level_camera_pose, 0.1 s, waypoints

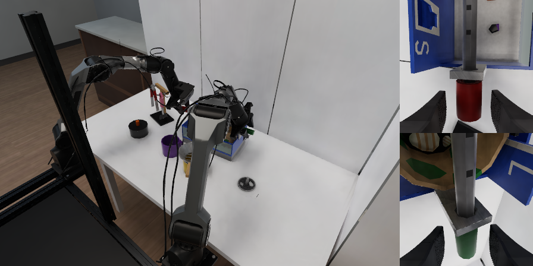R 193 627 794, 48 85 21, 47 -45 76, 45. L -68 627 953, 31 95 4, -50 20 -84, 45. Camera 764, 0 63 78, 100 0 0
R548657448548585521547455576045 L483657488531595504450520416045

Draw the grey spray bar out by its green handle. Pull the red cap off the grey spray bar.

R548657449548585521547454576001 L483657488531595505451521415000
